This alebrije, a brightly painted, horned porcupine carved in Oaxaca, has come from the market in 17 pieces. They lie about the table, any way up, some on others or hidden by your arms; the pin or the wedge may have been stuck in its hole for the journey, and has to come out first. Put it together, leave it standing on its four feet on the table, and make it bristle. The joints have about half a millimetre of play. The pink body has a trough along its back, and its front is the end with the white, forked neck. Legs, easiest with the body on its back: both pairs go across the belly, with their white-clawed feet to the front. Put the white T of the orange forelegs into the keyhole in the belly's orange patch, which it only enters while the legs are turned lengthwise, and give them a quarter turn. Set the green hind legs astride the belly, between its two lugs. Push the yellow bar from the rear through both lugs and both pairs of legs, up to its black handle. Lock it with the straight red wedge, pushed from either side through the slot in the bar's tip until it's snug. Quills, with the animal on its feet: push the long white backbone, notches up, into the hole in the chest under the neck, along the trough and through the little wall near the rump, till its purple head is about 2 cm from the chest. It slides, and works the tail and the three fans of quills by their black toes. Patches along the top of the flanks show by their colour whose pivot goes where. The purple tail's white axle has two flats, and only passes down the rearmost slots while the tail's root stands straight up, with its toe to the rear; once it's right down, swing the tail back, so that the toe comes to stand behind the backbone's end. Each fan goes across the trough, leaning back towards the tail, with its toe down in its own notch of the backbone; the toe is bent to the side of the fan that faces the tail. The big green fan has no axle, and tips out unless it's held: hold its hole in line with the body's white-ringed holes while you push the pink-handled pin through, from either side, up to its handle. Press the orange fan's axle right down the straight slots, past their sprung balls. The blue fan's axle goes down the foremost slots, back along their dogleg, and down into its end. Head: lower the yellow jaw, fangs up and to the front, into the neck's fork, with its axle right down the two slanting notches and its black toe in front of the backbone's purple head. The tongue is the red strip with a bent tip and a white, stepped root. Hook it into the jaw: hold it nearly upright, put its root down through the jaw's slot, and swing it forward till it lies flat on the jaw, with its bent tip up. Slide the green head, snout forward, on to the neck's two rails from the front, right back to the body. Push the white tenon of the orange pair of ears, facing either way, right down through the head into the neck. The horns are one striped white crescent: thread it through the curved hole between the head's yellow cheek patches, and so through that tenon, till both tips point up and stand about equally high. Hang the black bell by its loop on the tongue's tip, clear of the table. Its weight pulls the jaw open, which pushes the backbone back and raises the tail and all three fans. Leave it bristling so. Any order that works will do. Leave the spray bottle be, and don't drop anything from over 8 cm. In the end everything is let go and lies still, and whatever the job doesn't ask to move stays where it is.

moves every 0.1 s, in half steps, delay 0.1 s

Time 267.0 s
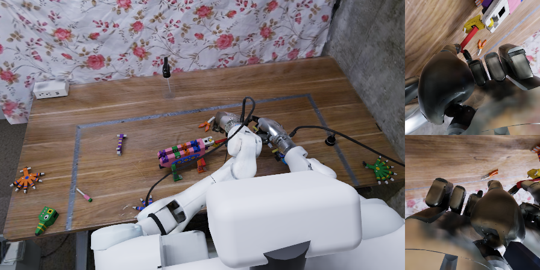C552 R538738443423557529481522404023e623695318 L522736433486599509464487592007e471697334

L506512501490502525496
L504510503490502523496
L504510501492500523496e543480509
L502510500492500523496e544482503
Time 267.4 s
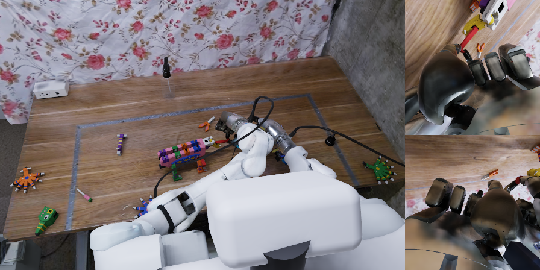C552 R538738443423557529481522404023e623695318 L522739434470595502466487593007e477693338

L505514495489500521496
L505510497491500517496
L502504498494500513496
L502502498497502508496
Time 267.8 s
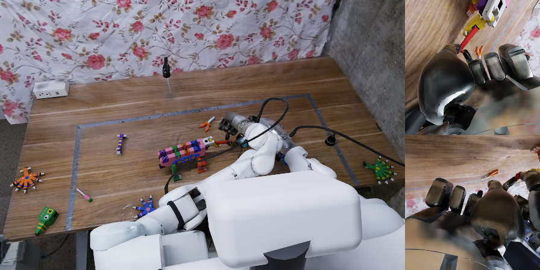C552 R538738443423557529481522404023e623695318 L522741433458590497468488594007e484689339

hold
hold
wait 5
L500500500500500500518
L500500500500500500518
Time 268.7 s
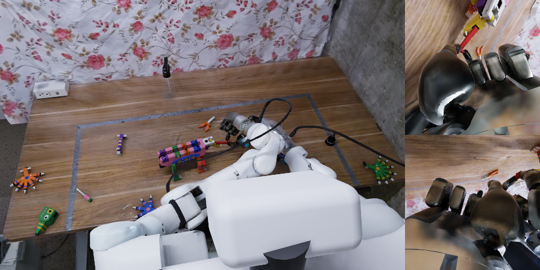C552 R538738443423557529481522404023e623695318 L522741433455589496469488594008e485688339

L500500500500500500510
hold
hold
hold
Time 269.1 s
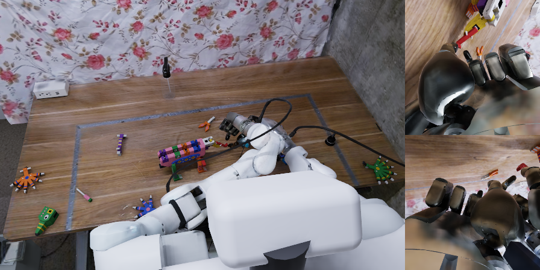C552 R538738443423557529481522404023e624695318 L523741433456589496469489594018e485688339

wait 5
R516500500498502498524 L502492500
R532498501496504497524 L504484501
R559496501495508495511 L498468500499502496500
R573494501493510493500 L490456498499504492500
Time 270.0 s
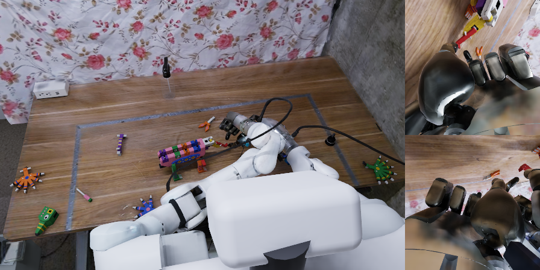C552 R542738442424559529479520404042e625694317 L523739433455589496469489595018e485689339

R573494499493510493500 L485464494496502487500
R571492499495508493500 L471478481495504483500
R575494500493510493500 L457472479497504479500
R579494500493510493500 L442466483499504478500
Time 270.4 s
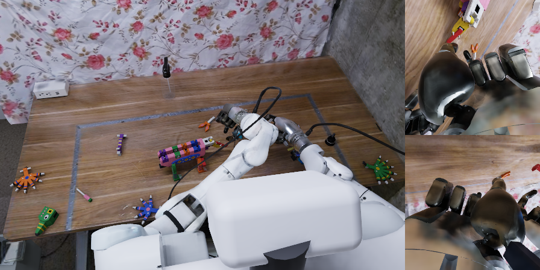C552 R556738442429563531473516405043e631689313 L519729433462593497472491596018e482695334

R551494500497506495500 L458484485498502486500
R551494500495506495500 L455482487504500486500
R563494498493508495500 L450476484507502481500
R579490502493512493500 L433468486512502478500e468538442
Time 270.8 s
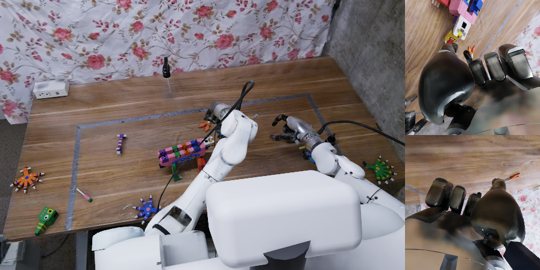C552 R567737442433567531469513406043e635685310 L511723430474597500474493596019e475701327

R552494502495508495500 L449482490506500487500e496526451
R551494500495506495500 L456490481506498487500
R563494500495508493500 L456480483513500484500
R579492502493510493500 L436472484519498483500
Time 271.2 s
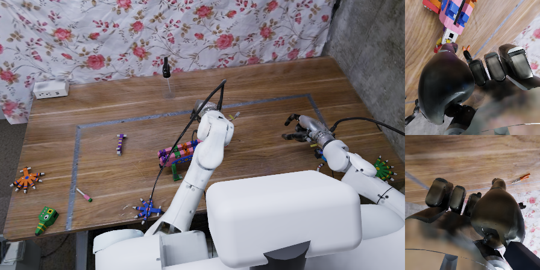C552 R579736441437571532464510407043e638681308 L501718429485599507474489596019e471706318

R551494500495506495500e517474497 L452488486509496491500e491518452
R553492500495508495500e515474496 L452490482511496494500e498518447
R565494500495508493500 L454480483516500488500
R577492500493510493500 L434476480520498487500
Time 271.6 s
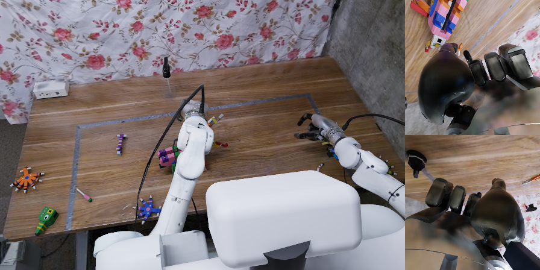C552 R591735441442574532459507409043e641676307 L492712427493598518472481594019e466710309

R553494500495506495500 L450490484513496494500
R552494502495506495500 L450494482510496498500
R565494500493508495500 L444484483515500494500
R579492502493512493500 L424478482519498495500
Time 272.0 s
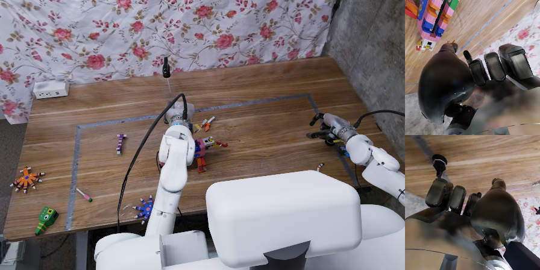C552 R602735441446578532455505411043e642673305 L483708425499596529470471591019e461712300

R552492502497508495500 L448492484510496500500e483504455
R551494500497506495500 L450494482508498501500e484502459
R563494500493508495500 L446486483510500498500
R577492502493510493500 L424480482512498500500
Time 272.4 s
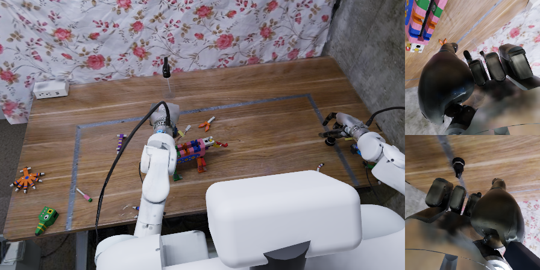C552 R614734441450581531450503413043e644670304 L472704422500592539469463588019e455713291

R552490504497508495500 L450492484508498501500
R549494499495508495500 L448494484
R557494499493508495500 L440490483502500500500
R571492501493508493500 L420480483504498503500
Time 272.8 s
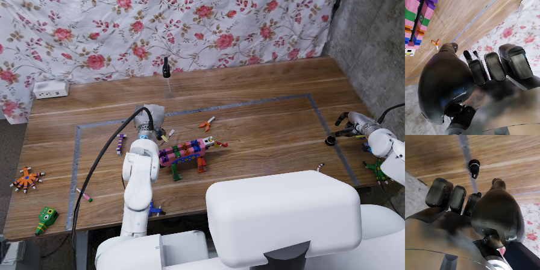C552 R625733440455584530445501416043e645668304 L461701420501590543468459586019e450712285

R548492503497506495500 L447488488
R530494503 L449492488497498504500
R524496500498502498500 L442490485494500501500
R528496500496504497500 L420484483491496503500
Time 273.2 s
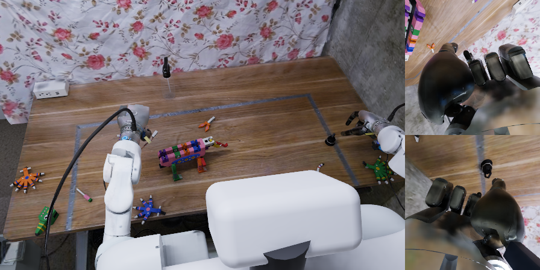C552 R634733440458586530442500418043e645666304 L450699417501590543469460586019e444711283

R518496503 L447484492495496503500
R508496503 L448486494491496503500
R502496502 L441490489482498501500
R502496502 L423482490482494501500
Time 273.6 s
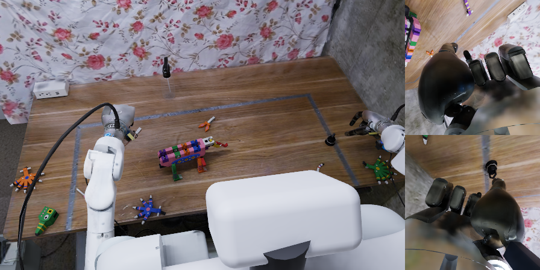C552 R637733440459587529441500419043e646665305 L440698414500594535467467589019e437708286

R502496502 L426480495482492501500
L436486494480492501500
L446486496482492501500e434460534
L465486501490496500500e439462513
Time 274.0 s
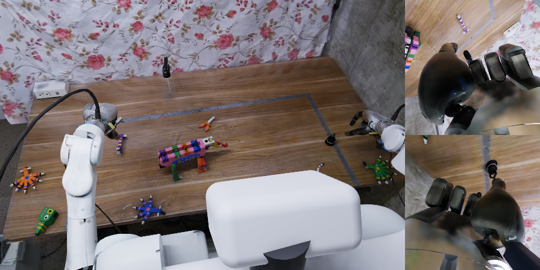C552 R637733440459587529441499419043e646665305 L427697411499598520463481591019e429704294

L470494499488496502500
L472502496486496500500
L474496500488494500500e454462511
L478496501490494500500e447456502
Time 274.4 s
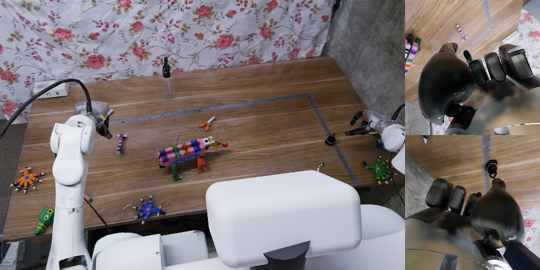C552 R637732440459587529441500419043e646665305 L422697411499599511460490591019e420698297

Re496510497 L478498497491496503500
Re496510497 L484500498494498501500
L488500498492498499500e464464496
R496504497 L486502498492498499500e456454495
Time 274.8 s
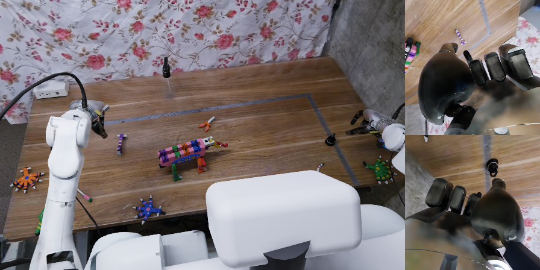C552 R637732441460587530441500419043e645666305 L419697410500600505458495591019e413692298

R496504497 L478500499491496503500
R498504498 L486500498494498501500
R498504498 Le488486498
Le491490495
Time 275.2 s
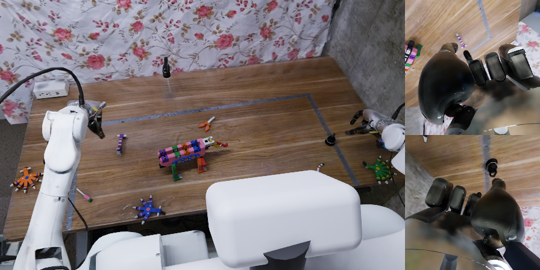C552 R637732441459586529441500419043e645666305 L416697410500600500457500590019e408687298

hold
hold
hold
hold
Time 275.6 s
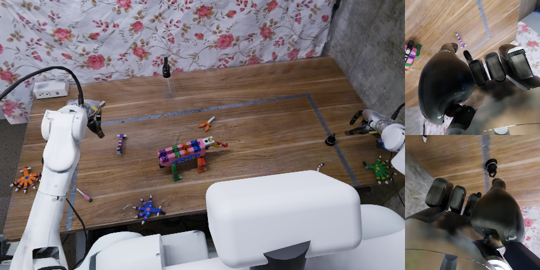C552 R637732441459587529441500419043e645666305 L416697410499600500457500590019e407686297

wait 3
R498512502500504500500
R495524503500506500500
R485548506500510500500
R478564509500514500500
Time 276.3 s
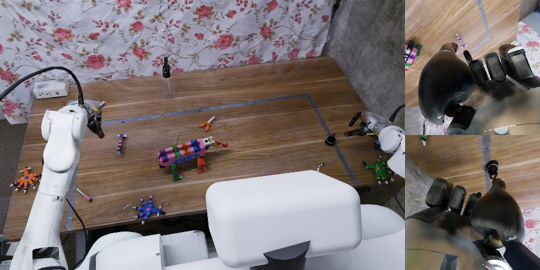C552 R637735441461587531438500421043e644668306 L416697410500600500457500590019e407686297

R479552505500510502500
R479546507500506502500
R484542512500508500500
R484544510500508500500
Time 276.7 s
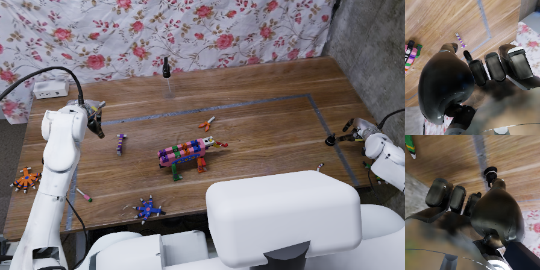C552 R633746443463586534433500426043e642673309 L416697410500600500457500590019e407686297

R489530506
R491524507
R495520509500502500500
R493518509
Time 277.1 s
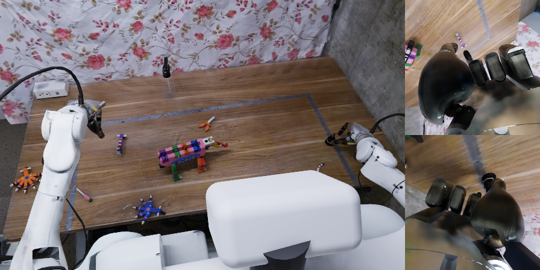C552 R631752444464586535430500428043e639677311 L416697410500600500457500590019e407686297

R495514507
R497510504
R497510504
R495512505
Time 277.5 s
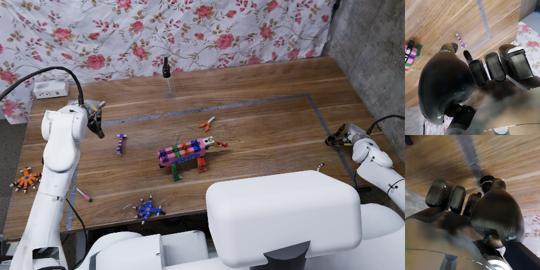C552 R630755445464586535430500429043e638679313 L416697410500600500457500590019e407686297

R495510507
R497508506
R499504504
R500502502500500500460
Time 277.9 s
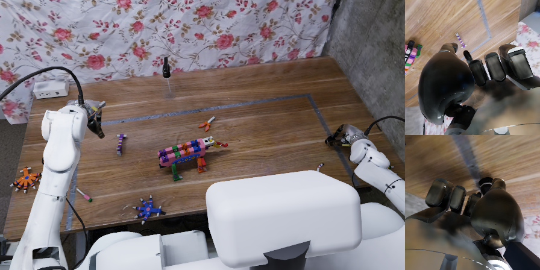C552 R629757446464587535430500429043e637680314 L416697410500600500457500590019e407686297

R500500502500500500460
R500500502500500500476
R500498500500500500476
R502498500500502500476
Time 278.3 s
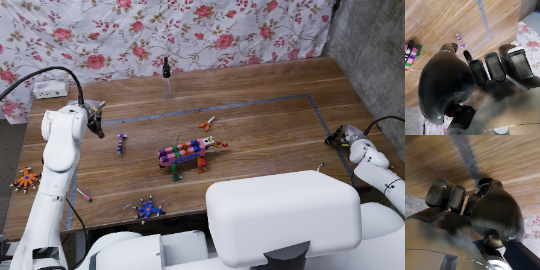C552 R629757446464587535430500428028e637681314 L416697410500600500457500590019e407686297

hold
hold
hold
hold
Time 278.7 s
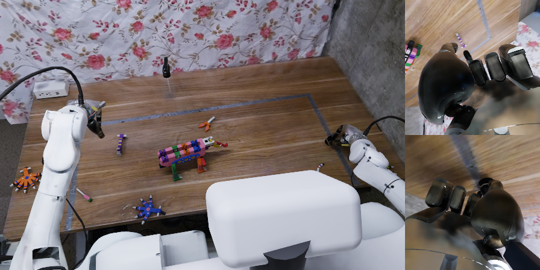C552 R629757446464587535430500429028e637681314 L416697410500600500457500590019e407686297

R500492500 L511506492502504502500
R498486500 L523510483504508503500
R484476500502494500490 L542518474505514505500e486488445
R472470500502488498490 L556526468507520505500e484484433
R470474499502488498490 L548530465505518509500
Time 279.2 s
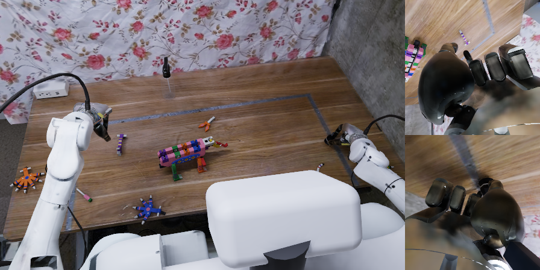C552 R627754445464586535431500428028e638680314 L423698407498600505464495593019e407686291

R454482499500484500490 L550534467503520509500
R436490494500478500490 L557532470507522507500
R432492495502476500490 L557530472507522507500e501496452
R431498491500476500490 L559532475505522507500e500492460
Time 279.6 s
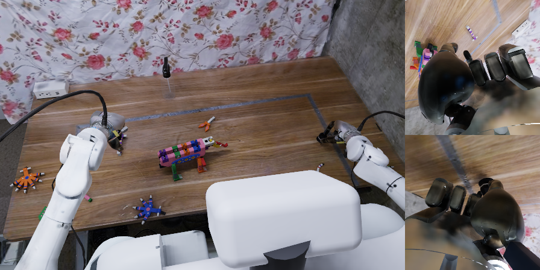C552 R617751445460586531440501420028e639677313 L433703402494599511478488597019e407686282

R429500491500476500490 L556532478505522507500
R425498490502474500490 L560532479505522507500
R422496492502474500490 L560534481507522507500
R424498492500474500490 L561532483507524507500
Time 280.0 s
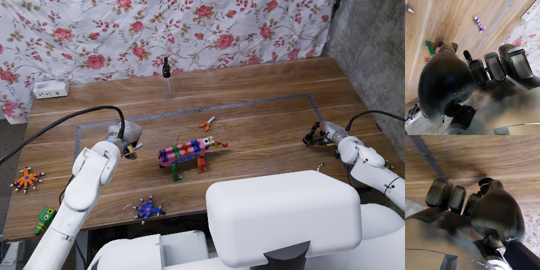C552 R603751443455586524454501411028e640676314 L444708399491598518494482598019e407685275

R424496494500474500490 L559532483505524507500
R424496494502474500490 L559530487505524507500
R424496492502474500490 L558530491507522507500
R424498492500476500490 L558530493507522507500
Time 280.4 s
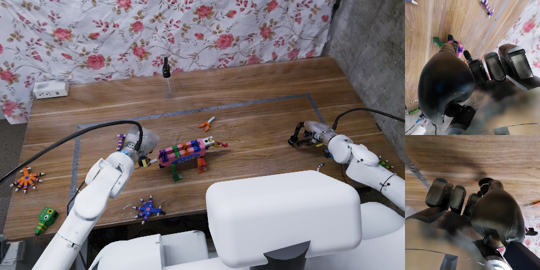C552 R588751441451586516471501404028e639676317 L456713398490596525510476597019e408685272

R426498493502476500490 L560530493507524505500
R424496494502474502490 L555528496507524507500
R424498492500474502490 L553528498507522507500
R426496495502476500490 L554526504509522507500
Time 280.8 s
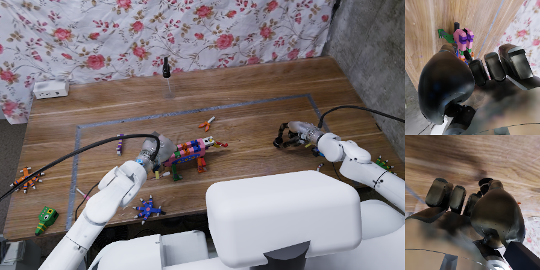C552 R573750440448585507488501401028e637677321 L468719397490594532527472592019e408685273

R424496494502476500490 L554526506509522507500
R424498492500476502490 L553524508507522507500
R424496494502474502490 L553522512507522507500
R424496494502474500490 L552520516509522507500
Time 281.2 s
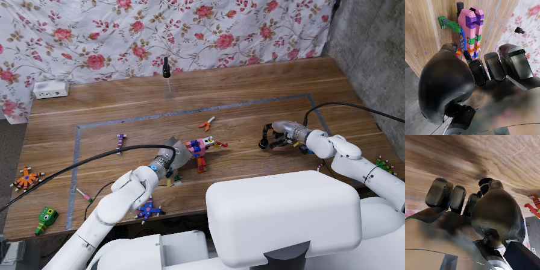C552 R558750438447585499505502400028e634680326 L479725397491592538542469585019e409687277

R424496494502476500490 L552520518511524508500
R424496494502476502490 L553520520511524506500
R424498494500476502490 L553520522509522507500
R430498493500478500490 L551520522509522507500
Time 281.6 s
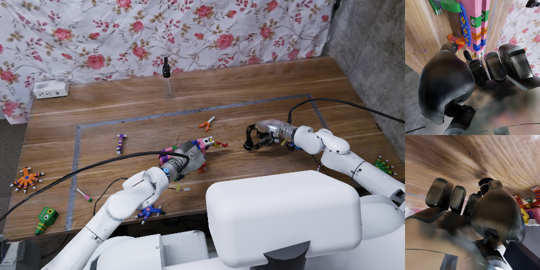C552 R543750436448585491522503403028e629684332 L490730400493589545557466575019e410690284

R438500492502484500490 L556518529511524506500
R443504491502488500490 L558522533511524506500
R455506489500492500490 L550516530507520505500
R473502492 L542510531507518505500
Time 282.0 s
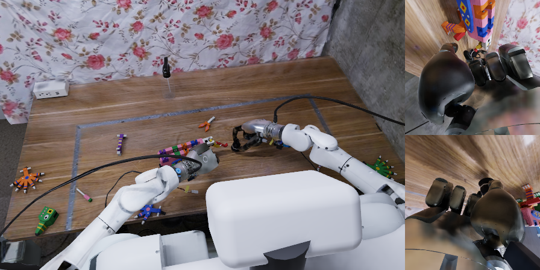C552 R532750435449585486532503405028e624687337 L500736403497586551570465562019e414694292

R486502496 L533506534507516505500
R490502496 L528508529505512505500
R492500497 L524504526506510503500
R494500497e501494506 L521502519506508503500
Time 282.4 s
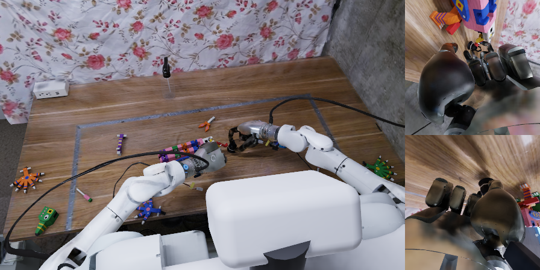C552 R529751434449585485533503406028e622688338 L507739408500584555577465553019e417695300

R496500497 L514502514504506503500
L512502512
L510502512502504500500
L510502512504506501500
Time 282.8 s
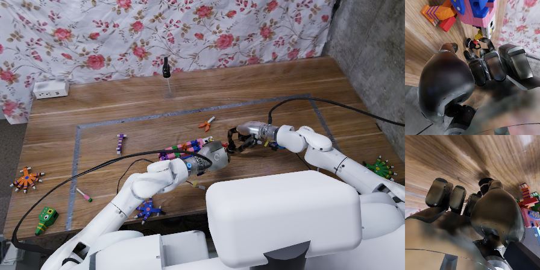C552 R528751434449585485533503406028e623687338 L510740410501583556579465550019e419696303

L510502514504506503500
L508502513502504502500
L507498509
L503498507
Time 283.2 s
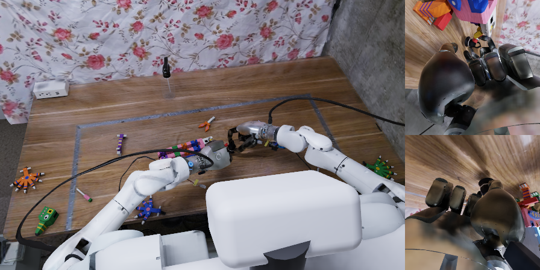C552 R528751434449585485533503406028e623687338 L511740412503582557581465547019e420696305

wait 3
R494500499
R490500496498500498490
R485500494499500496490
R479498493499500496490
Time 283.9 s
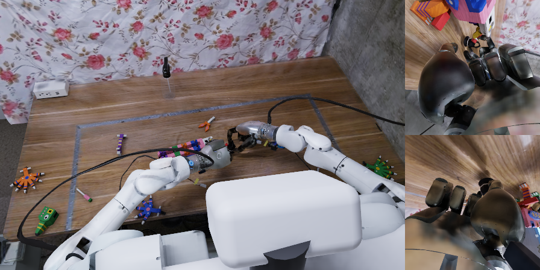C552 R527751434450585485533503406028e622687339 L512740413502582558581465546019e420696306

R479498493
R481498493
R487502494
R487502494
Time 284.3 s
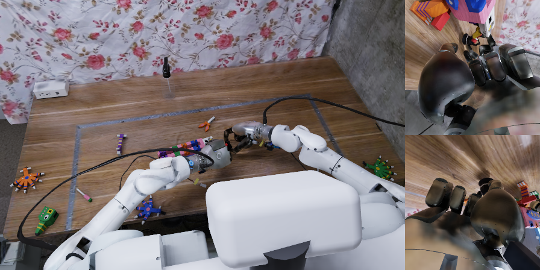C552 R524751432451586485533502406028e621688339 L512740413502582558581465546019e420696306

R489504494
R489506494
R491508495
R492510497
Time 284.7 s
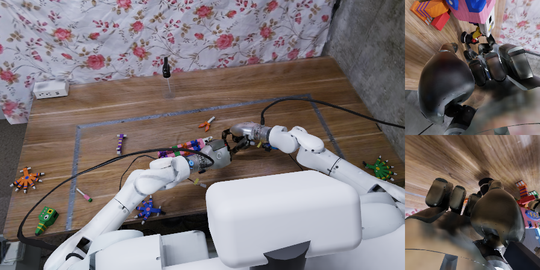C552 R522751432451586485533502406028e621689339 L512740413502582558581465546019e420696306

R496510497
R498510500
R498506500
R500504498
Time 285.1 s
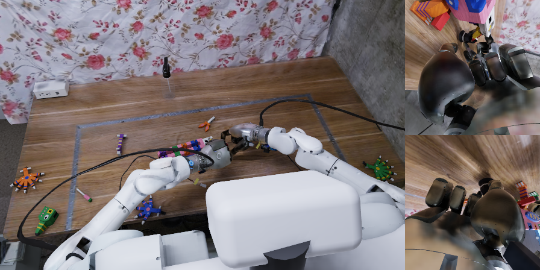C552 R521752431451586485533502406028e620689339 L512740413502582558581465546019e420696306

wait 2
R500502500498500500518
R500502500498500500518
R500502500500500500515
hold
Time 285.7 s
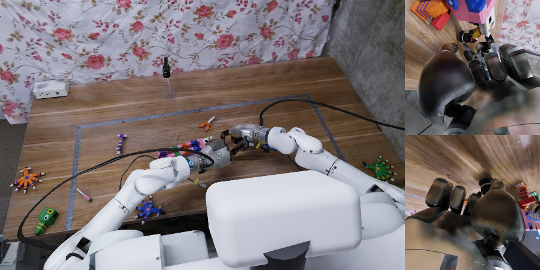C552 R521752432451586484533501406038e620689339 L512740413502582558581465546019e420696306

hold
R500504498
R500504498
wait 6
R504492501 L493490495500496498507
R508486501 L487482490499490496507
